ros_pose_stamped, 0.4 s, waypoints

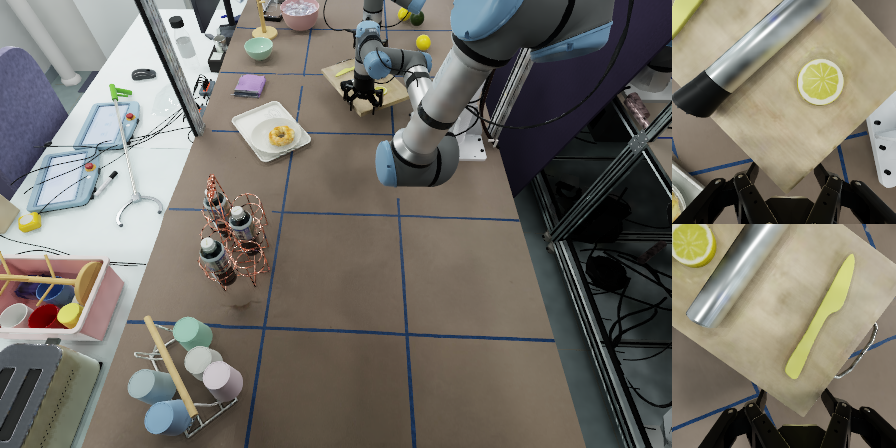R 296 -374 93, 0 -2 -100, 92 -40 0, 85. L 331 -30 94, 0 1 -100, -96 27 1, 85. Camera 389 1110 1006, 3 -56 -83, -100 -3 -1
right_pose: {position: {x: 0.2961, y: -0.3738, z: 0.0929}, orientation: {x: 0.837, y: 0.547, z: -0.007, w: 0.007}}
right_gripper: {position: 0.0851}
left_pose: {position: {x: 0.3307, y: -0.0300, z: 0.0938}, orientation: {x: -0.606, y: 0.796, z: 0.007, w: 0.003}}
left_gripper: {position: 0.0846}

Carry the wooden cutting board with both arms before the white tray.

right_pose: {position: {x: 0.2934, y: -0.2420, z: 0.0972}, orientation: {x: 0.861, y: 0.508, z: -0.001, w: -0.001}}
right_gripper: {position: 0.0716}
left_pose: {position: {x: 0.3593, y: 0.0825, z: 0.0962}, orientation: {x: -0.561, y: 0.828, z: 0.001, w: -0.003}}
left_gripper: {position: 0.0623}
